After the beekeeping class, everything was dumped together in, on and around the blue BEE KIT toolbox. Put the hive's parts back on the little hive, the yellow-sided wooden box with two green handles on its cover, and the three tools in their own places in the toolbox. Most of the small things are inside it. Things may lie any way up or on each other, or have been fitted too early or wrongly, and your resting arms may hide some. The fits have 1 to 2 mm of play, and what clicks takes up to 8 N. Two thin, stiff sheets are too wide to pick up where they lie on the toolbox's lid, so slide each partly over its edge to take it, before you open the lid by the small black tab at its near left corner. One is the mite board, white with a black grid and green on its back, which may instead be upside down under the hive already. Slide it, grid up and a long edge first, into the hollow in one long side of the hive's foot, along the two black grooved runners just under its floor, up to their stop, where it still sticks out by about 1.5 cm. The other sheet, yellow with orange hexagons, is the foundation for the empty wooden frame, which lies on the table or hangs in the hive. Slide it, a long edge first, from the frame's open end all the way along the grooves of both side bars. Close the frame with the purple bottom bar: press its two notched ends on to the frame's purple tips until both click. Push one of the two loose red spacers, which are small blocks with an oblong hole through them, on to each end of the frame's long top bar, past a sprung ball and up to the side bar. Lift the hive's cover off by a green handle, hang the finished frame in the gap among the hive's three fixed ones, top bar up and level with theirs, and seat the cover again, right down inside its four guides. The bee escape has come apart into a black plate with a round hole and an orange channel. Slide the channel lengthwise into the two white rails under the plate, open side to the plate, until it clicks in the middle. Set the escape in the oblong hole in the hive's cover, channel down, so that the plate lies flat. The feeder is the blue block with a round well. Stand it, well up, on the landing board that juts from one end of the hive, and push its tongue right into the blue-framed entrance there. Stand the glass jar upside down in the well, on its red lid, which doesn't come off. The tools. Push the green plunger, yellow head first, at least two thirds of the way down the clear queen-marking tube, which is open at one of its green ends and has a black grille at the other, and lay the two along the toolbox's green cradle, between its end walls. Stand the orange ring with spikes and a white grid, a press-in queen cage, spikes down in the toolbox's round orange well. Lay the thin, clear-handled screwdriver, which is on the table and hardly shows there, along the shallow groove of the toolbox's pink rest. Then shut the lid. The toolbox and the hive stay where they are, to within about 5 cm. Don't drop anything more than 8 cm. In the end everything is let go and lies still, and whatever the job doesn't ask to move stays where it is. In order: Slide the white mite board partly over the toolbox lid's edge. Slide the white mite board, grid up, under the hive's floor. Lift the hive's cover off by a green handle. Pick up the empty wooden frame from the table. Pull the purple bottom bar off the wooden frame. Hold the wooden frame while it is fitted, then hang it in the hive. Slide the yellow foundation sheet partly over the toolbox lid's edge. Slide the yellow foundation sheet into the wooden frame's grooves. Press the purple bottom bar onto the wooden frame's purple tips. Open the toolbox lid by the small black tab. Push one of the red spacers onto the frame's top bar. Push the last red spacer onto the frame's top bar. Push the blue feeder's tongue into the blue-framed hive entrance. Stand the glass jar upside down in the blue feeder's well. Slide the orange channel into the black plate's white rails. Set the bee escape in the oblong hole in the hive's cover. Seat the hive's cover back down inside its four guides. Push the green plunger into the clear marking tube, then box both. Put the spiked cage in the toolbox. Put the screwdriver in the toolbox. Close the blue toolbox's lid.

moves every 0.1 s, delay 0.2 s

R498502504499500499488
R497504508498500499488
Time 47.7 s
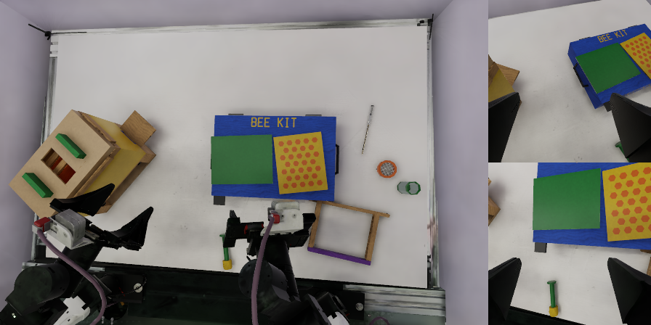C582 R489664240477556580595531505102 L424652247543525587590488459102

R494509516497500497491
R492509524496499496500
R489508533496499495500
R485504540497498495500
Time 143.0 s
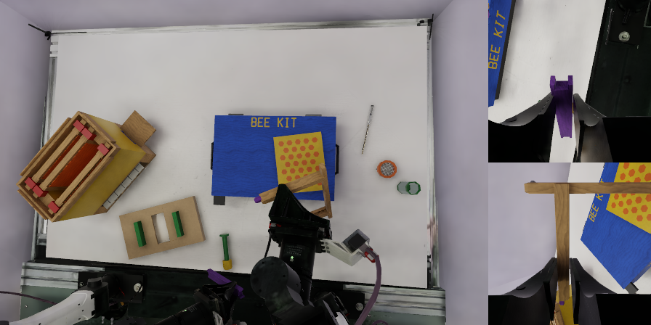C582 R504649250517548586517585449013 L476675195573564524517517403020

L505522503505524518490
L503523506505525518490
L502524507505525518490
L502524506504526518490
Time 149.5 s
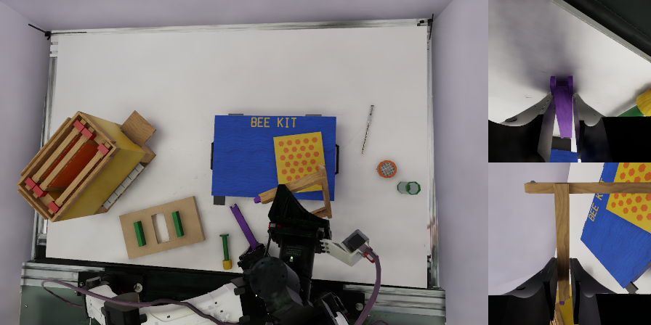C582 R504649250517548586517584449013 L482722207500600504413502451020

hold
L500499500499500500518
L500499500499500500518
L500499500499500500517
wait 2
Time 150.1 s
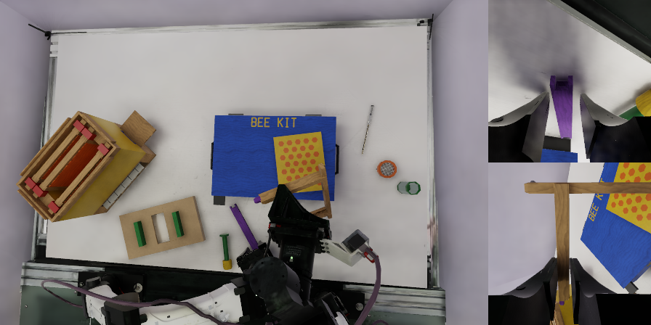C582 R504649250517548586517584449013 L482722207500600504413501451036

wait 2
L501496500
L501492499
L502486499
L503482498
L503476497
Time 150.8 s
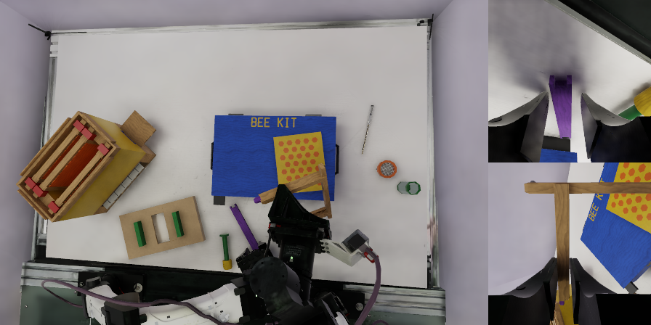C582 R504649250517548586517584449013 L482722207499600503413501451037

L502471495
L500477495
L498484495
L497491495
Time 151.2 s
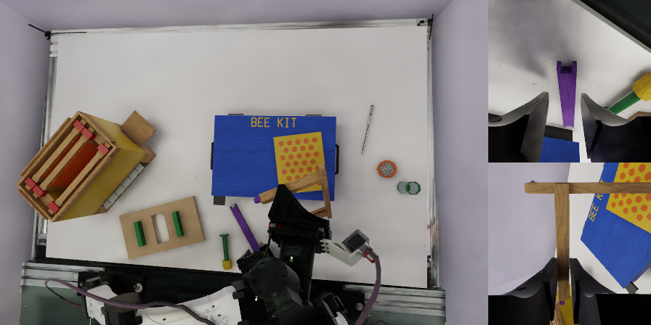C582 R504649250517548586517584449013 L484716207500600503413502451037

L499493496
L501493497
L502493497
L502493498
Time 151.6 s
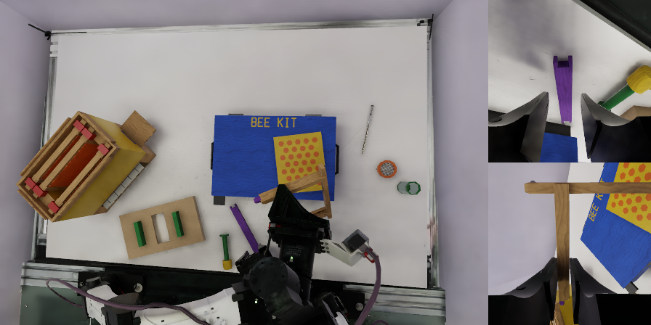C582 R504649250517548586517584449013 L483715206498600503413500451037

L502494499
L502494500
L502495501
L502495501
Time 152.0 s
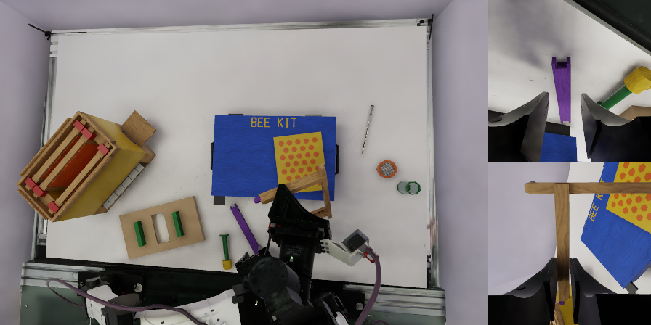C582 R504649250517548586517584449013 L483714205498600503413500451037

L501496501
L500497500
L500497501
L500497501
L500497500
hold
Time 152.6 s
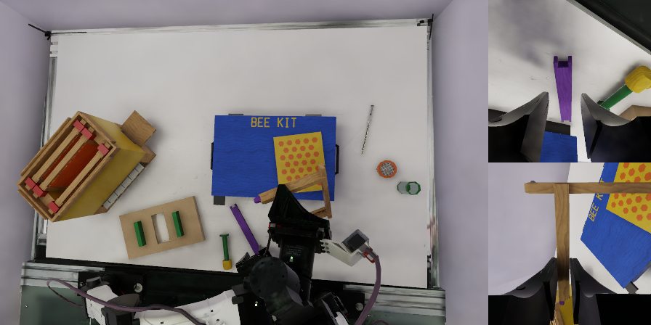C582 R504649250517548586517584449013 L483714205499600503413500451037

hold
hold
L499502500
L499502500
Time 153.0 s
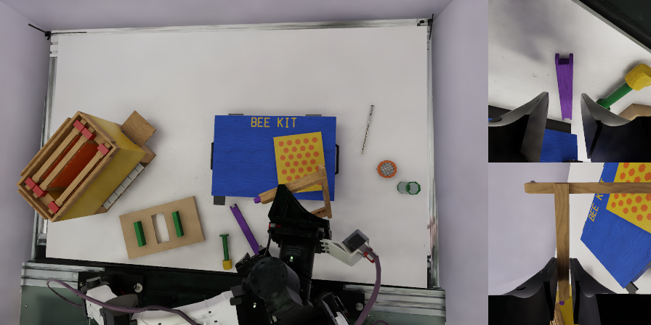C582 R504649250517548586517584449013 L483713205500600503413501451037

L499502500
L499502500
L499502500
L499502500
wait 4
L500496498501499498513
L499492496502498497513
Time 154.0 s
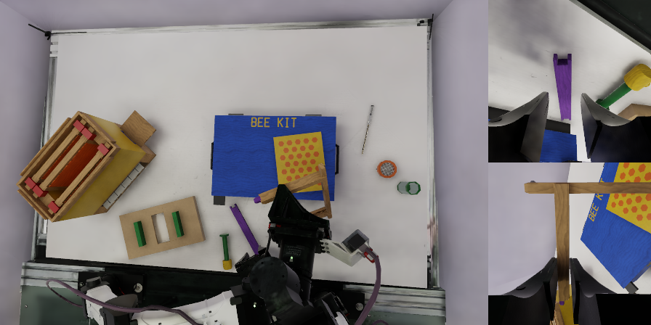C582 R504649250517548586517584449013 L483713205499600503413501451037

L497483490503496494510
L497474486504495490500
L493466481505493486500
L491462479506491484500
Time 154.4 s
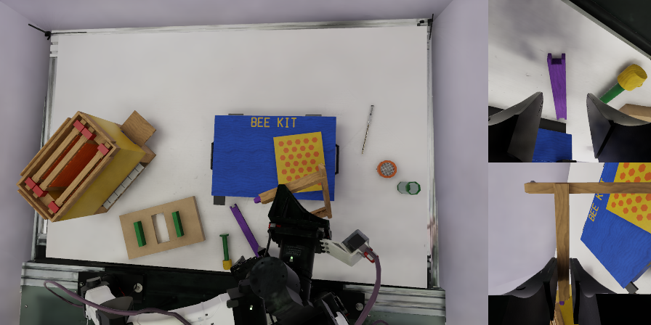C582 R504649250517548586517584449013 L481712203501600503414502450049

L495470485505491486500
L495473486504490485500
L492477486504488484500
L489482487503489486500
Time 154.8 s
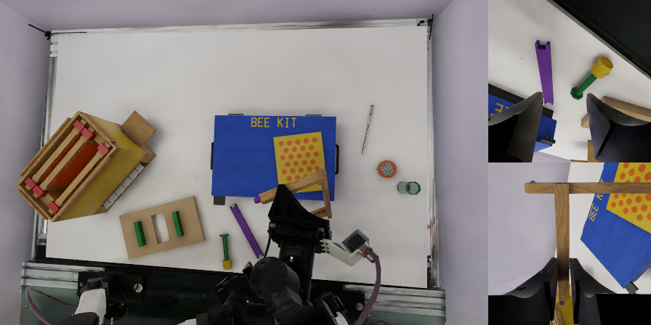C582 R504649250517548586517584449013 L476700196513599506418514445049

L489476486502487483500
L492473488500484480500
L492479495497481481500
L495483501495479481500
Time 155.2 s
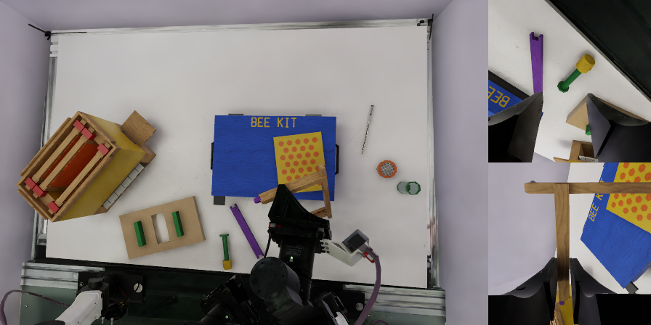C582 R504649250517548586517584449013 L471695191523597508424523440049

L503487511493477483500
L506493517490476484500
L508494522489475485500
L508494522487476485500
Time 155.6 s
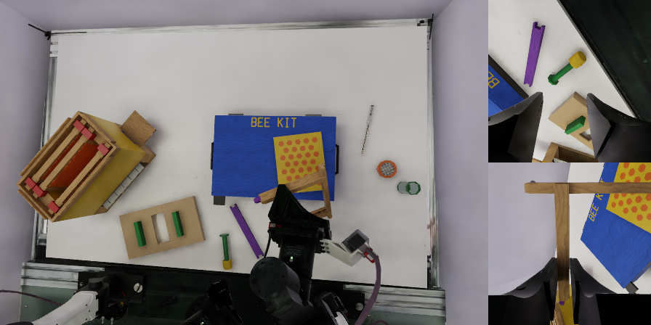C582 R504649250517548586517584449013 L465688189538592509442532425049

R499501499500497498490 L508491519486477484500
R498502498499495495490 L509489518486478483500
R496503497498490491490 L508489518486478483500
R495504495498486488490 L509488518486479483500
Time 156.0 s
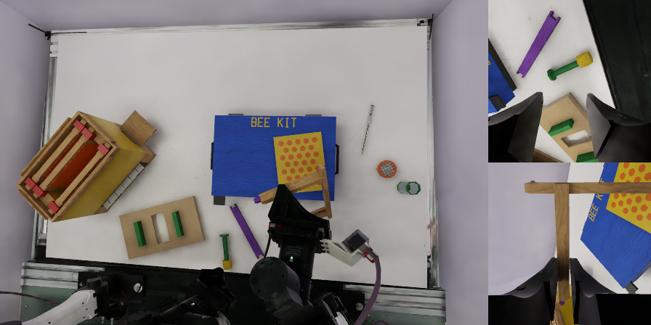C582 R504649250517548586517584449013 L464687195545589509462529412049

R493504493497482485490 L509487518486479483500
R492504492497480483490 L509486519485479482500
R491505491497478481490 L508485519485480482500
R492505492498477480490 L507484519485480481500
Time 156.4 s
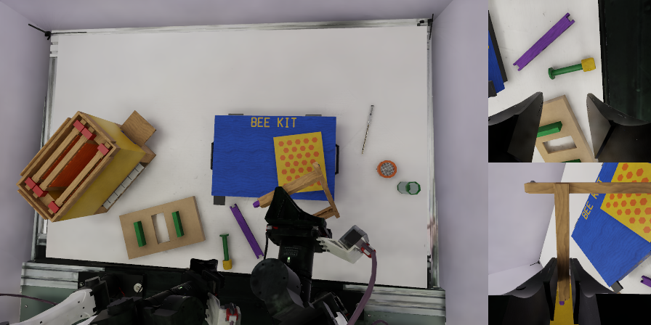C582 R503649249514549586530581450013 L463684200554583509485520403049

R493504492498476480490 L507482519486481481500
R493502492499476480490 L507481519486481480500
R494502492500476480490 L506479520486482480500
R493501492501476480490 L505479521486482479500
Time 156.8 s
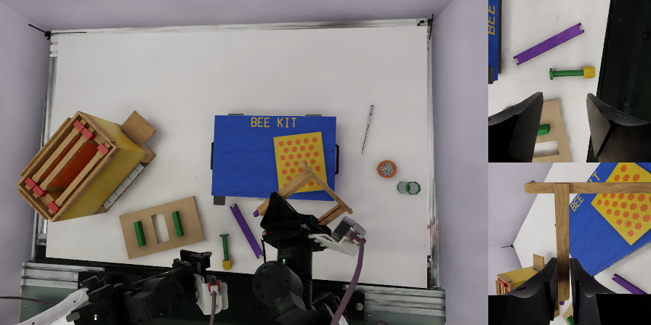C582 R501651247505550586555570456013 L461680206564576511511505401049

R494500492502476481490 L506477523486482479500
R494499492502476481490 L507476523486482479500
R493500492502475482490 L511473525486483480500
R492502492502475482490 L513472527486483480500
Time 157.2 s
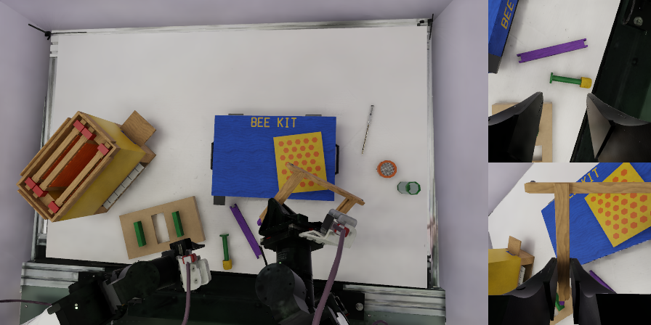C582 R500652245497551586576557468013 L459675212573567515530488405049

R492502492502474483490 L515470529486483480500
R492502491502474483490 L517468531486482480500
R492503491502474483490 L517464534486483480500
R491503490503473483490 L518461537486483479500
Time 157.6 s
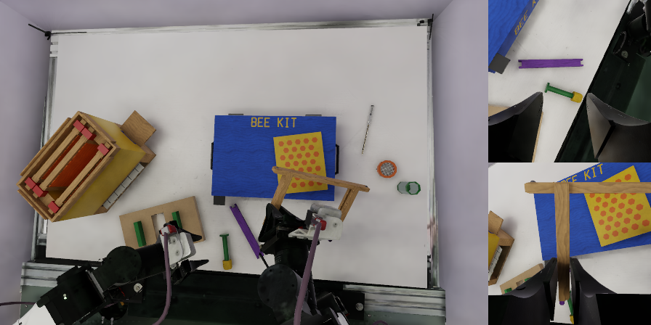C582 R498654243488553584589543486013 L459670218579558520544470415049

R491504490503473484490 L518458541486483479500
R492504489503473484490 L516459541486483479500
R492504489503473485490 L514459541486484479500
R491504488504472485490 L511458542486484478500
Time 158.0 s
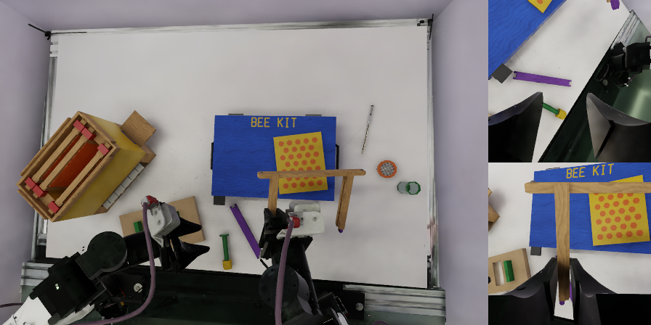C582 R496655241478555581596528507013 L461662227582550527552451431049

R489503487504471487490 L509456543487485477500
R486502486505471488490 L507456544487486477500
R482501485505470491490 L506456543488487478500
R479500483505469493490 L505457542489488478500
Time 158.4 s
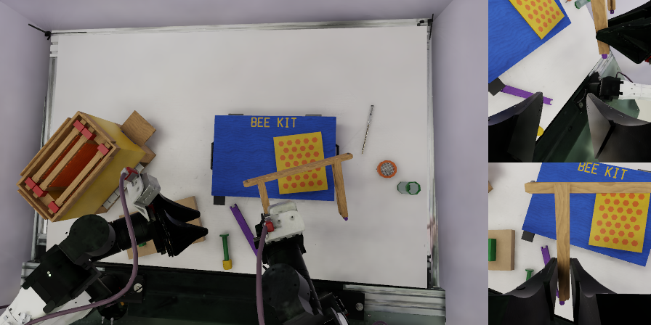C582 R494656239467556576594514530013 L461654237585541534553432450049

R484499486504476496490 L506467531493492483500
R481498485504476497490 L510473528495493485500
R479497483505474498490 L513476526496494487500
R476496481505472499490 L519481525498495489500
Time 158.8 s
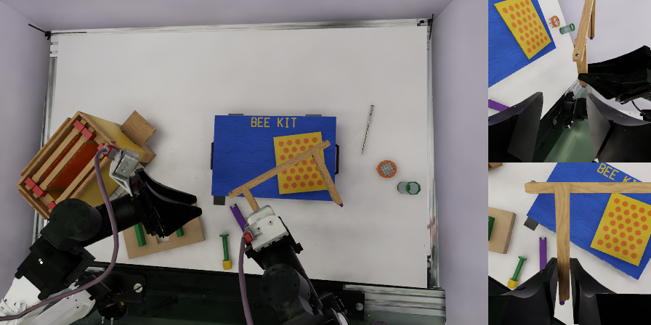C582 R491656236457557570587506549013 L461646245585534540548419465049

R477496481505473500490 L521486523500496492500
R479495483505476500490 L521490520503497494500
R483495486504481501490 L517491518504497495500
R484495487504483501490 L513489516505498496500
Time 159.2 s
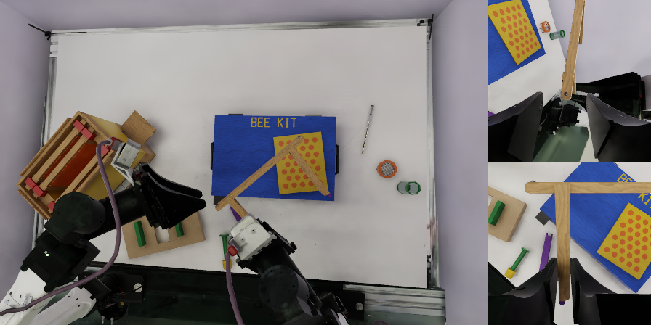C582 R486656233445556562575501566013 L464644249586530541543413474049

R486495488504484502490 L509488515506498496500
R485495488504484502490 L508488515506498496500
R485494488504484502490 L508489515506498497500
R485494487504484502490 L507490515505498497500
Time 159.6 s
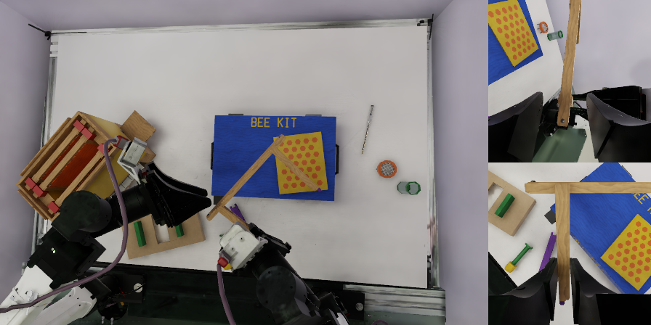C582 R483656231438555556566498575013 L466644249587530540542413475049

R487494489503486503490 L506492513504498497500
R489495491502489503490 L504493508504498498500
R491495493502492503490 L501495504503499499500
R493495495501494503490 L500496502
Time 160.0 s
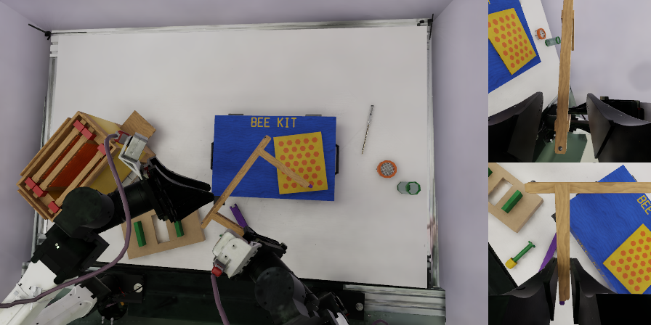C582 R480655229434554551559496581013 L468642252587527542540413473049

R493495495501494503490
R493495495501494503490
R494496496501495503490 L500503499
R496496498501497503490 L500503499
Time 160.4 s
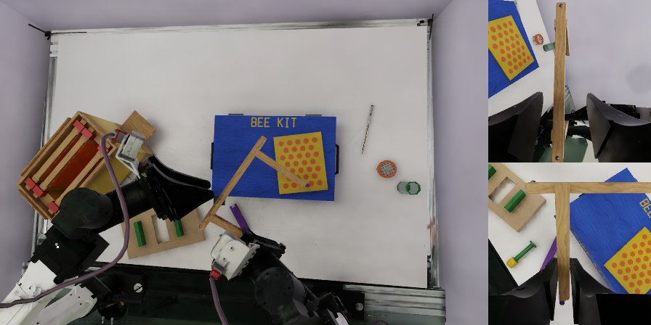C582 R480655228432554549556496582013 L468641253587524544539413471049

R498496499 L500503499
R499498500 L500503499
L500503499
R501501502 L500503499
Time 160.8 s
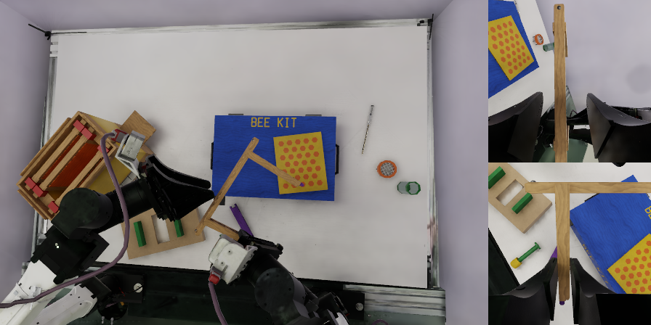C582 R478654227429552547553496585013 L468641253587524544539413471049

R501503501 L500503499
R501504501 L500503499
R501504500 L500503499
R501504501 L500502499
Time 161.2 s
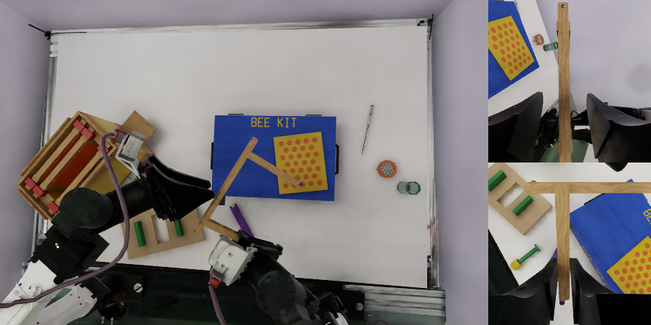C582 R478653227428551547553496585013 L468641253587524544539413470049

R501503501 L500502499
R501502500
hold
hold
R501502501
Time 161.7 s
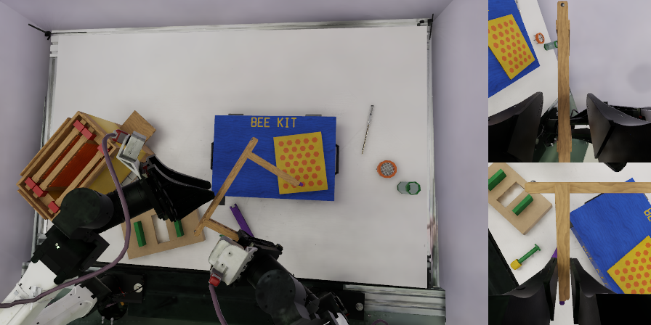C582 R478654227428551547553496585013 L468641253587525543540413471049

R501502501 L502502501
L505504501
L509505501
L512506502
L512504503
L511500504
L510497504501498498500
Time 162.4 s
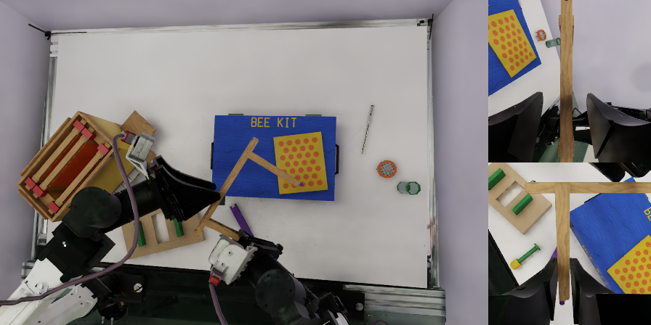C582 R478654227428551547553496585013 L470644252587527542541413472049

L509495504502498497500
L510493504502498497500
L510492505502498496500
L508491505502499496500
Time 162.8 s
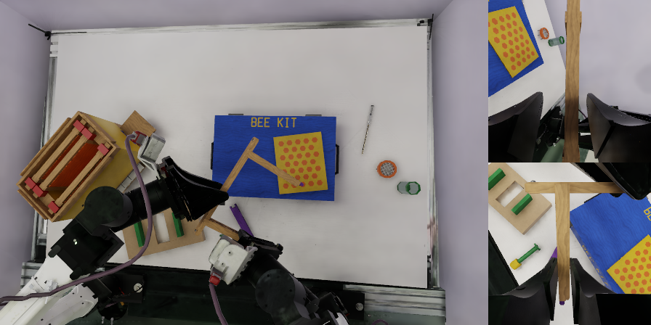C582 R478654227429551547553496585013 L474647252586529542542414472049

L505489505502499496500
L502488505502499496500
L502487504502499496500
L501487503502499496500
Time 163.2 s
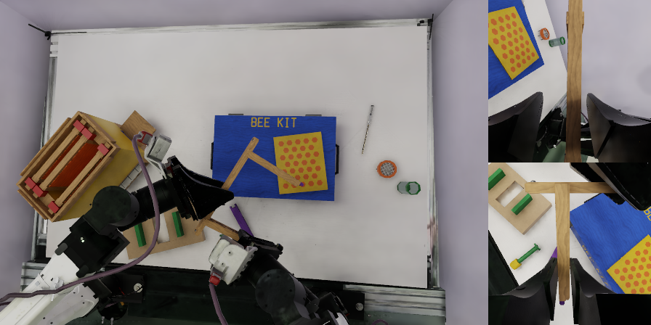C582 R478654227429551547553496585013 L476648252586529542543414472049

L501488503501499496500
L501489503501499497500
L500492503
L500496502
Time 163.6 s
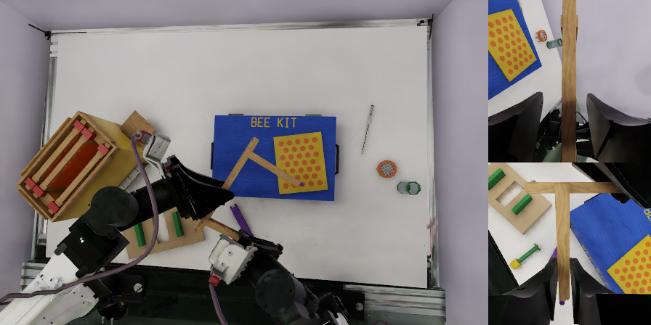C582 R478654227429551547553496585013 L476646252586527542541413472049

hold
L500503500
L500503500
L499503500
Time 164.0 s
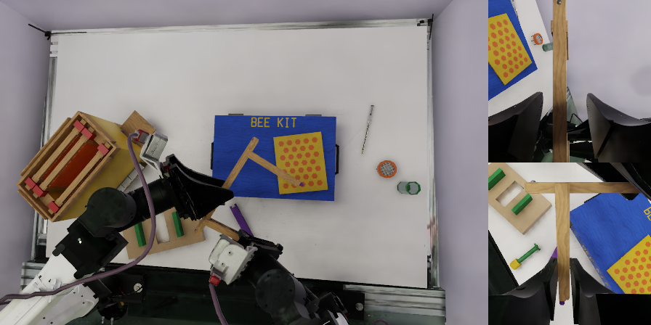C582 R478654227429551547553496585013 L476644253587525543540413471049

L499503500
L499503500
L500503499
L500503499
L500503499
L499503500
L499503500500500500460
L500503500500500500460
L500503499500500500461
L501500498500500500487
